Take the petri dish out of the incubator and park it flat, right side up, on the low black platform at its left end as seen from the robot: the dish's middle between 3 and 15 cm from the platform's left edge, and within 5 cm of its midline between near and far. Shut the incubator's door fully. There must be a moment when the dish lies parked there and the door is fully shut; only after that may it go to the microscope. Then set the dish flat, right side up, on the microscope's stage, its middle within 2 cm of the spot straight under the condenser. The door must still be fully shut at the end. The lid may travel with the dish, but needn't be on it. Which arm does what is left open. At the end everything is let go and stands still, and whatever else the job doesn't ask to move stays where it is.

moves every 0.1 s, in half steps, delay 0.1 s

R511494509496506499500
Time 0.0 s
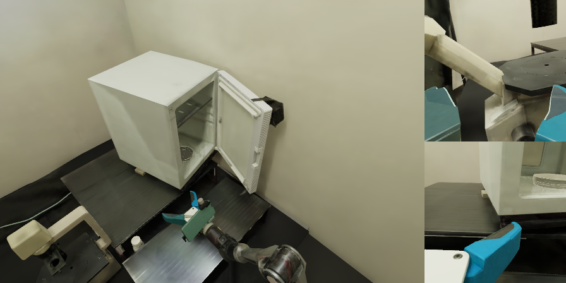C542 R456708387430502571571498570143 L370707286431499572571516569143

R523488520493514496500
R542476537487522491500
R557456550486528489500
R542456535490520495500
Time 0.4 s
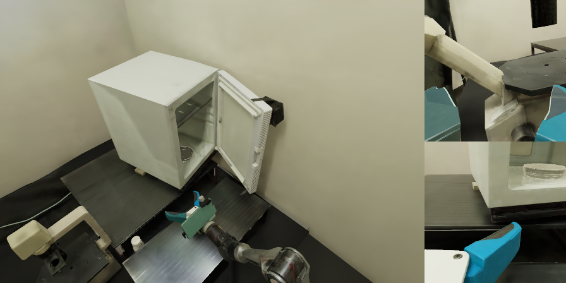C542 R460710390436510576576499565143 L370707286431499572571516569143

R547458538488518493500
R555458544485518492500
R547460540487514491500
R552456543487512491500
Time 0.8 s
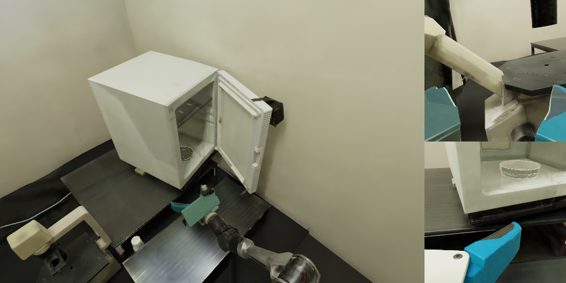C542 R466706395444519580582500558143 L370707286431499572571516569143

R557456545484508490500
R546462536489504493500
R544464541488496493500
R542468550488492493500
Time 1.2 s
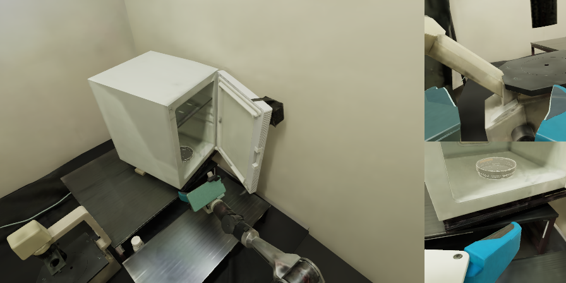C542 R476701404450531581585500552143 L370707286431499572571516569143

R533468561490482495500
R518472561495476497500
R500478542498476501500
R493482533501478502500
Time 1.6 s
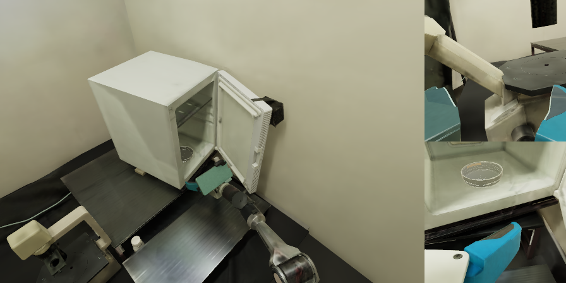C542 R482697413447536577582501557143 L370707286431499572571516569143

R494486529503478503500
R494486529505480503500
R495484526506482505500
R496482520506486505500
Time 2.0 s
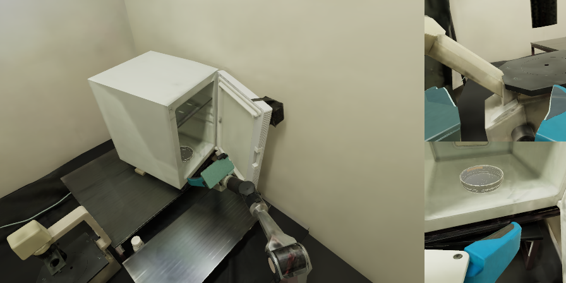C542 R482697420438535570575501566143 L370707286431499572571516569143

R495484512503490503500
R495484510505490503500
R495482510506490505500
R498484513506488507500
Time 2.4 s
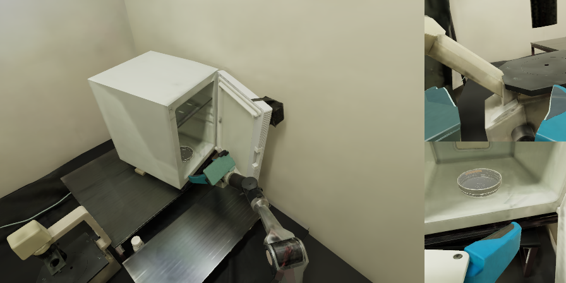C542 R482696423435534568572501569143 L370707286431499572571516569143

R496482514506488507500
R497482509506490505500
R495482504503494503500
R495482497
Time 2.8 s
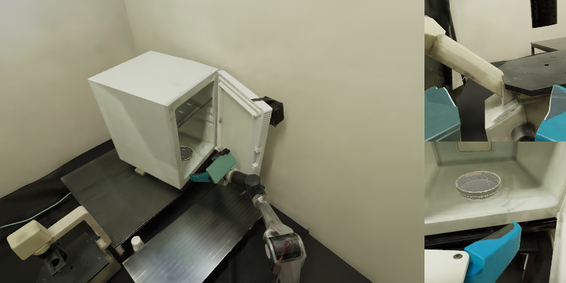C542 R482696426431532565569502572143 L370707286431499572571516569143

R495484497
R495486497
R494486495
R497488497
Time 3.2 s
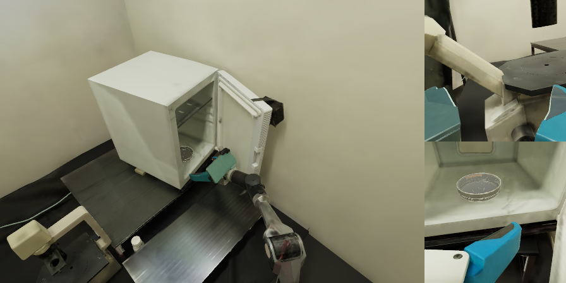C542 R482695426431531565569501573143 L370707286431499572571516569143

R499494498
R500494500
hold
hold
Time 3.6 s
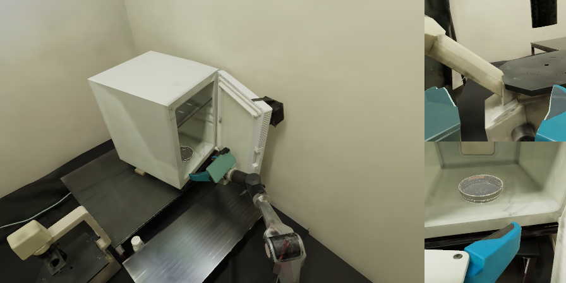C542 R482694425430531564568501573143 L370707286431499572571516569143

hold
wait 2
R488506514502500501500
R473512527503498503500
R459514544
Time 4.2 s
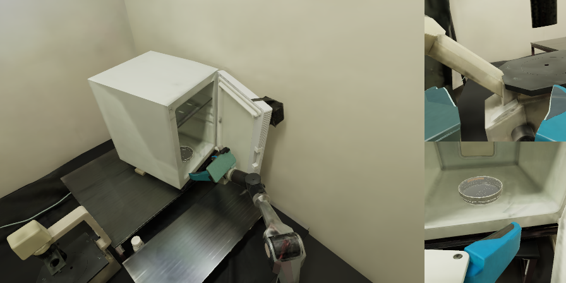C542 R481694426430530565568502573143 L370707286431499572571516569143

R450516555502500501500
R447510560504502501500
R448506564
R449504565502502501500
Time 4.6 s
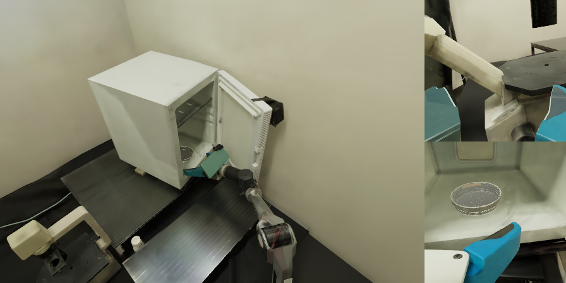C542 R474696433428528564567502574143 L370707286431499572571516569143

R449506565502502501500
R453510558
R453512552502500499500
R460510539501496498500
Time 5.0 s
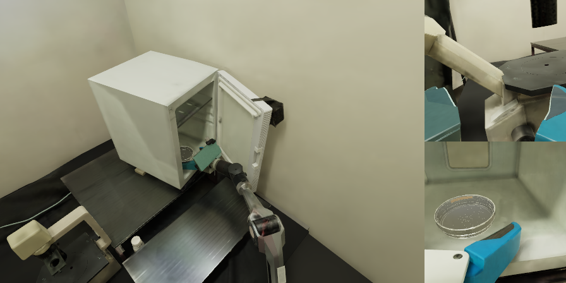C542 R465696445428525564567502574143 L370707286431499572571516569143

R463510530501494498500
R469508515501494496500
R476510509
R481508506
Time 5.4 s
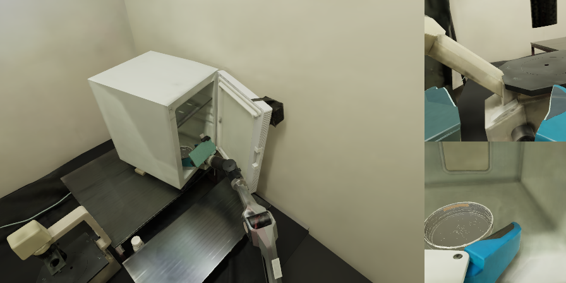C542 R459697450426525563565502576143 L370707286431499572571516569143

R484508503
R488508502499498498460
R491508498499498498460
R493506498501500498460
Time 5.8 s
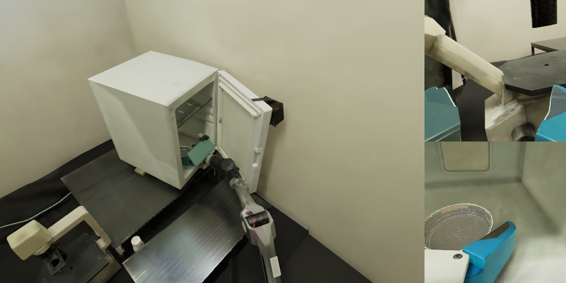C542 R457697451426525562565503576121 L370707286431499572571516569143

R495506497501500498460
R496508499501500498460
R500506500501500498460
R502498499
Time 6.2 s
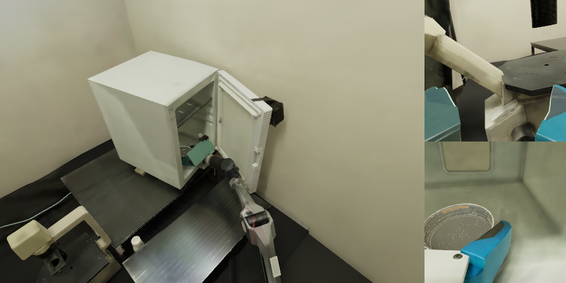C542 R457698451425525562564503576113 L370707286431499572571516569143

R504488499
R513468494
R519450488
R515454487
R514456492
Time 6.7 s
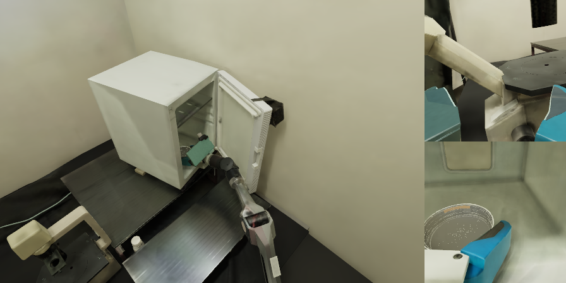C542 R457697450426527561564502577113 L370707286431499572571516569143

R511464497
R508470498
R508474498
R508472498
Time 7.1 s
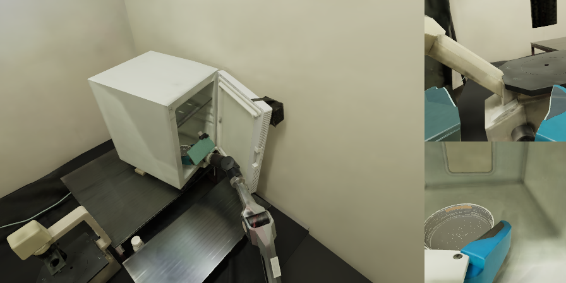C542 R458695449426527561564502577113 L370707286431499572571516569143

R508474498
R504480499
R502492499
hold
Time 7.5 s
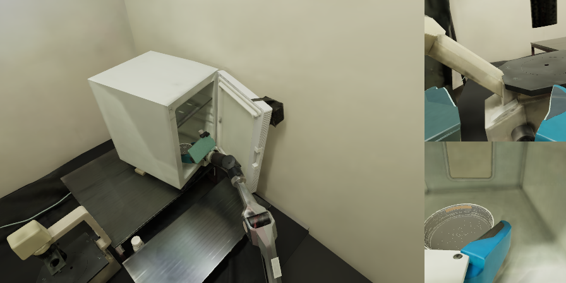C542 R459691449425525562564502577113 L370707286431499572571516569143

R500504500
R500504500
R500504500
R500504500
hold
R501504502
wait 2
R518502490498506499490
R534500480498512499490
R549498460499512498490
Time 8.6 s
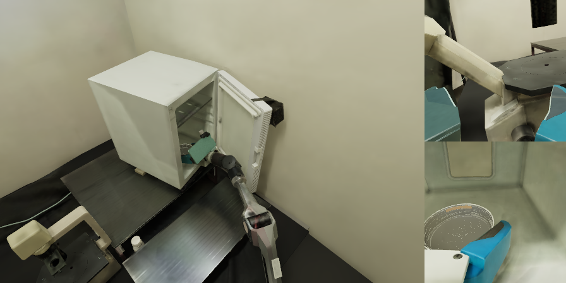C542 R460692448426527562565502576113 L370707286431499572571516569143

R555488448502512499490
R545484455502508501490
R541486450503506503490
R541490442
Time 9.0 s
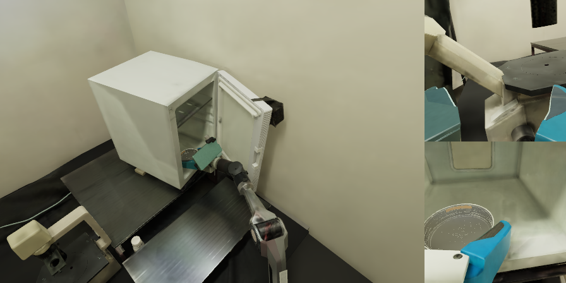C542 R467692440429529565568502573113 L370707286431499572571516569143

R545496432500504500490
R532492453
R527492450500508500490
R528496439498512499490
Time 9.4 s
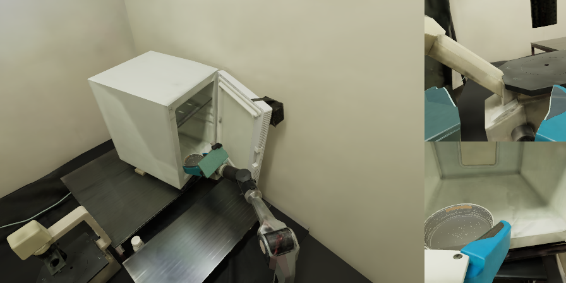C542 R474691430430529566569501573113 L370707286431499572571516569143

R532500426495514497490
R521496444498510499490
R513500440498512499490
R513504433498514499490
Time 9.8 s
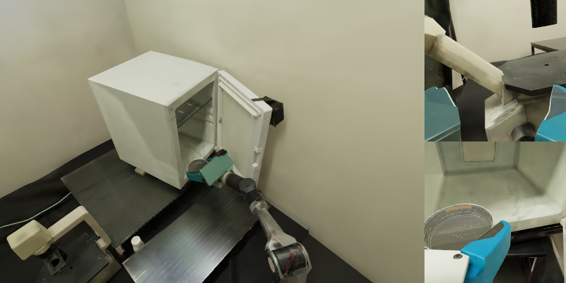C542 R479689419435530570574501568113 L370707286431499572571516569143

R516508420498518499490
R513504444500512500490
R502504443500508500490
R492510438
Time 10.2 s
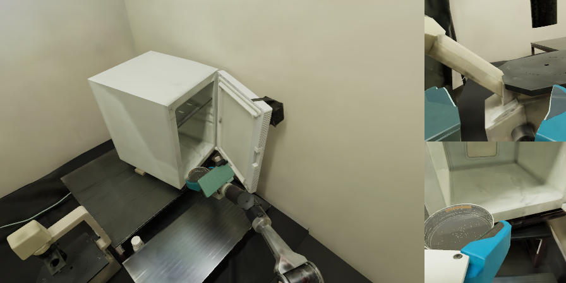C542 R481689407440531574578501563113 L370707286431499572571516569143

R486512425
R488510445
R484510446502498501490
R480512441502494501490
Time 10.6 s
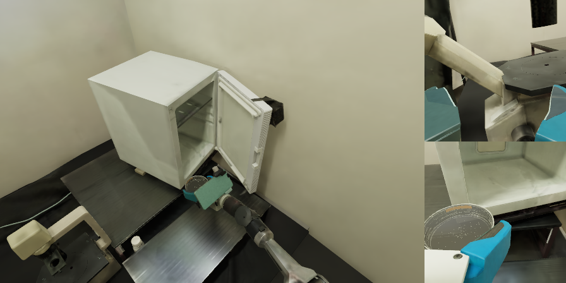C542 R478691395441532574578501562113 L370707286431499572571516569143

R475512430502494501490
R478508446502494501490
R477508444503494503490
R475510438505492503490
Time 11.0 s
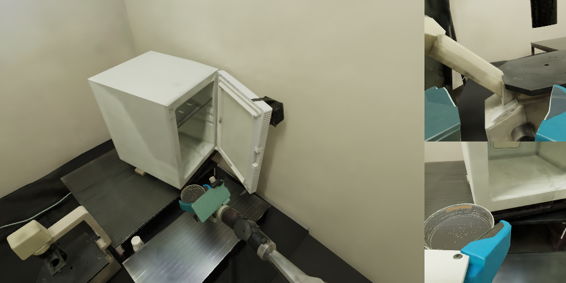C542 R475693385437531571575501566113 L370707286431499572571516569143

R472512429506488505490
R478508448505492503490
R476512449505490503490
R472516442505488503490
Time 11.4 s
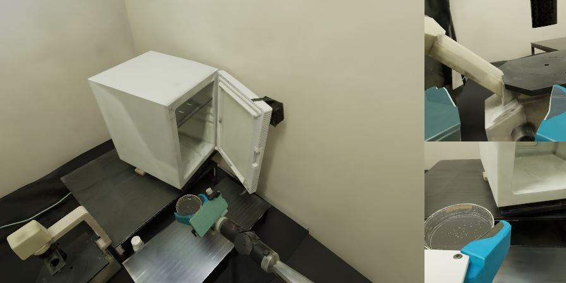C542 R471695373432529567571501571113 L370707286431499572571516569143

R467520433505484503490
R474514449503488503490
R474514449503486503490
R470516442505484503490
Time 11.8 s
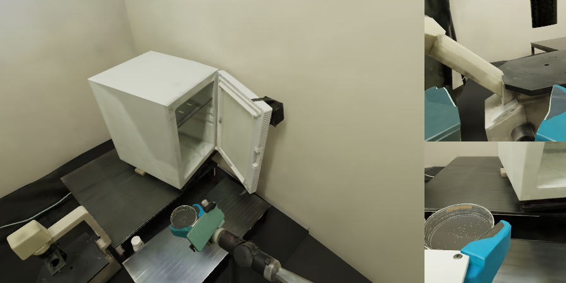C542 R466699363427529562565501576113 L370707286431499572571516569143

R467520433506482505490
R474514449505486503490
R472514448503484503490
R468512441504482505490
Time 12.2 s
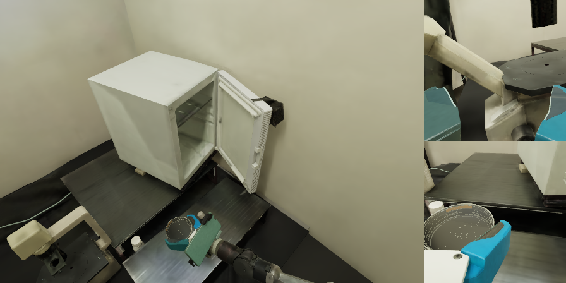C542 R462703353421528555557501582113 L370707286431499572571516569143

R462516430504478505490
R471512446504484505490
R471512444503482503490
R465514439503480503490
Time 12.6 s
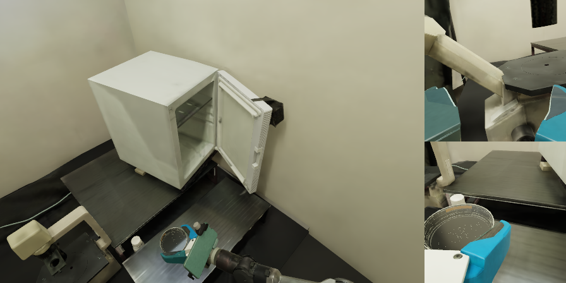C542 R458707344416527548550501587112 L370707286431499572571516569143

R460520428503478503490
R460530430502478501490
R465536439502482501490
R471534452501486502490
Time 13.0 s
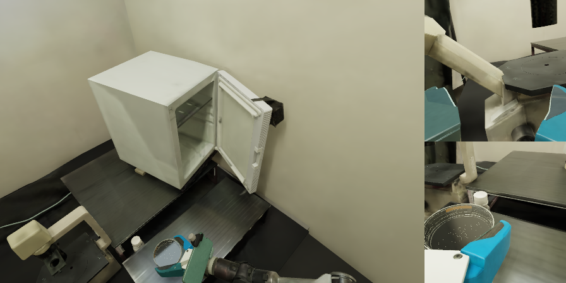C542 R453710333411526537539501592112 L370707286431499572571516569143

R475528464501488502490
R479524471501492502490
R480522475502492501490
R484518482
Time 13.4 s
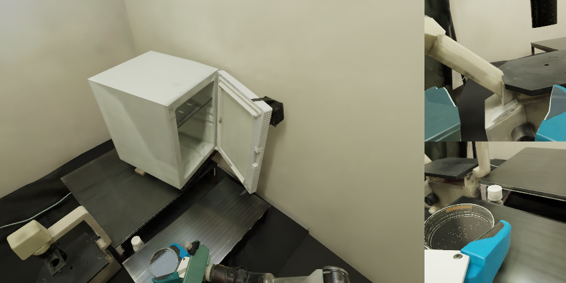C542 R450714327409526532533501594112 L370707286431499572571516569143

R489518491
R492518494
R494522495
R495518497
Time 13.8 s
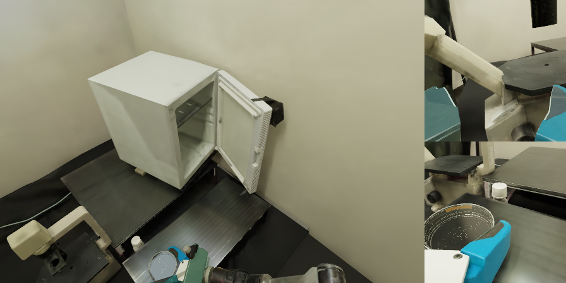C542 R449716325408525531532500595112 L370707286431499572571516569143

R495518497
R494518495
R494514495
R494510495
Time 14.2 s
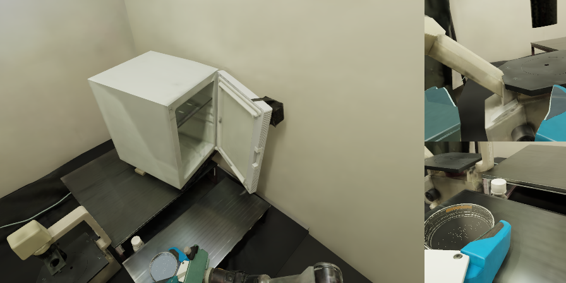C542 R449719326409525532533500595112 L370707286431500572571516569143

R494508493
R494508493
R494508495
R494508495
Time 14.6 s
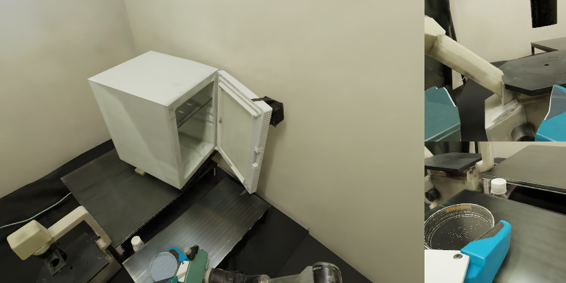C542 R449719326408525532533500595112 L370707286431500572571516569143

R496508495
R499508496
R501508498
R501508498
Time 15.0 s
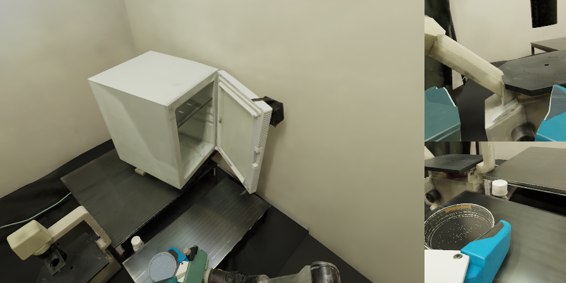C542 R448719325408524531532500595112 L370707286431500572571516569143

R502506499
R502506499
R502506499
R502506499
R502506499
R502506499
R502506499
R502506499
R502506499
R502504499
R500504500
R500504500
R500504500
R502504499
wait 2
R500504500499500498517
R500504500499500498517
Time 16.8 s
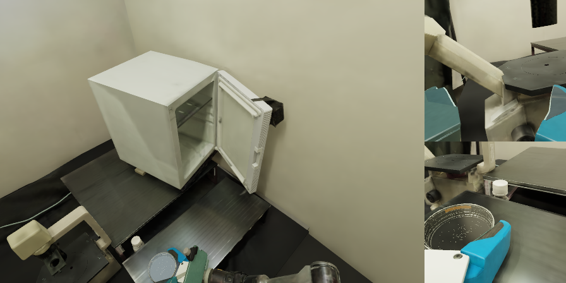C542 R448719325408524531532500595112 L370707286431500572571516569143

R500504500499500498514
R498492501
R498492501
R499492502
R502472501498500501500
R508450500497500497500
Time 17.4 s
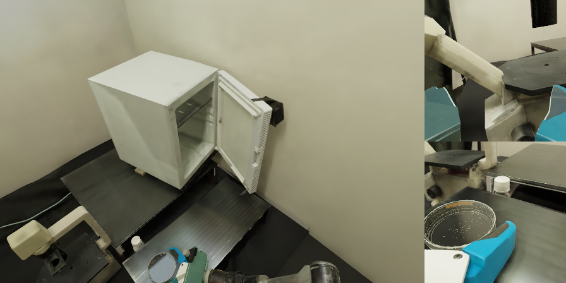C542 R448720325408526530531499595127 L370707286431500572571516569143

R520428503496500495496
R526406511498502499500
R540402530501508504479
R551412543504514505481
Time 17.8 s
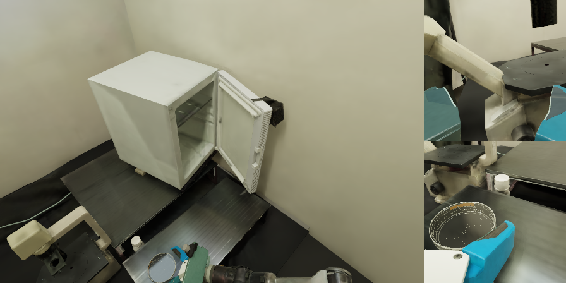C542 R452716324410534528531501595124 L370707286431500572571516569143

R554426549504516507491
R555434552506518507476
R558434556507522508476
R562432561507524508488
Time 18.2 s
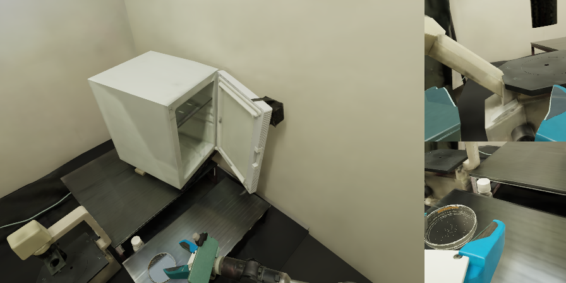C542 R462709331414536536539502592088 L370707286431500572571516569143

R543438546507518508500
R545438545507518508477
R550436550509522508477
R561432559509526508489
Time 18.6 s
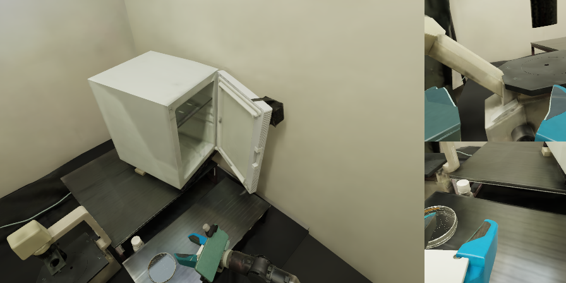C542 R470705339419537545549502587065 L370707286431500572571516569143

R545438545509520508500
R544438549509520508479
R548438557509524508479
R555434567511528507489
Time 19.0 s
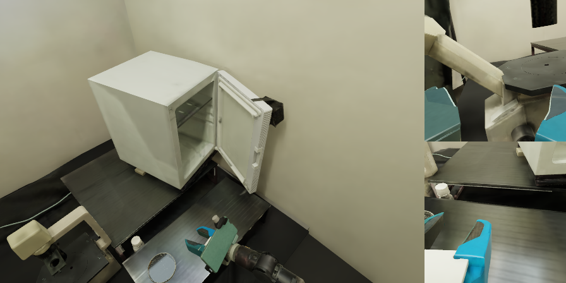C542 R478702347426538555560502580044 L370707286431500572571516569143

R540440549511520507500
R545440547511520507483
R554440549511522507484
R565436558511528507492
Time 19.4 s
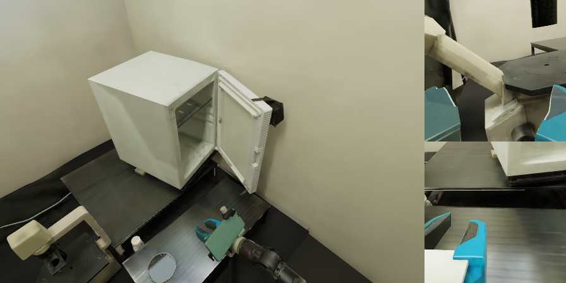C542 R486699356434538565570501571026 L370707286431500572571516569143

R546440541511520507500
R549442538511520507488
R559442543512524507488
R573440549512528505494
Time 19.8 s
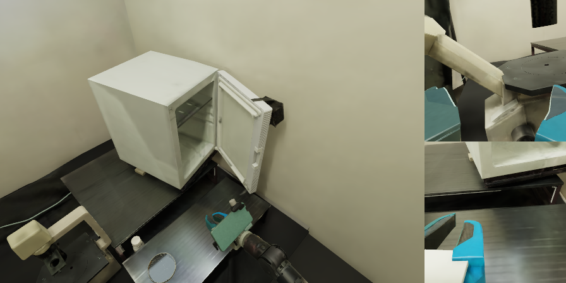C542 R493696362441539571578502563016 L370707286431500572571516569143

R553442536512520505500
R556442533512520505500
R563444536512522505500
R575444540512528505500
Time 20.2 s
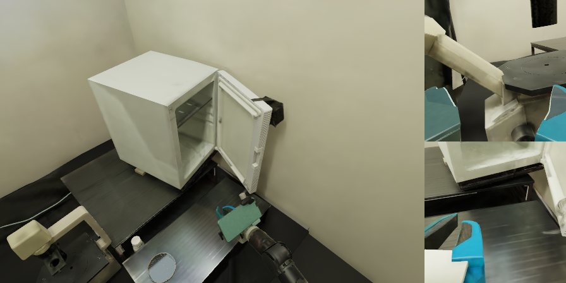C542 R505694369454539580587501550010 L370707286431500572571516569143

R554446528512520505500
R556448525511520503490
R569448527513524502490
R583446532513528502500
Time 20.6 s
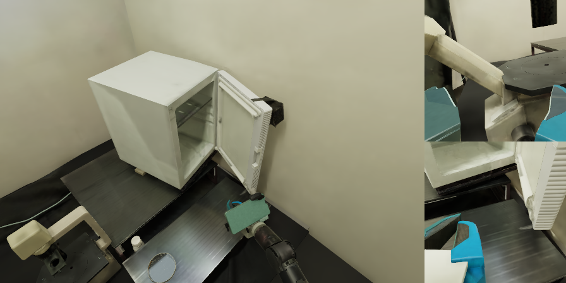C542 R515691374464539585592502538000 L370707286431500572571516569143

R559450522513520500500
R557450525513518500500
R563450529513520500500
R578450539513526500500
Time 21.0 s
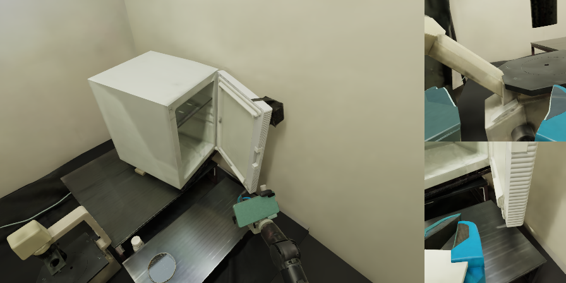C542 R526689378476538589597501526000 L370707286431500572571516569143

R555452530513518500500
R556458533510518499500
R564456539510520499500
R577454548510524499500
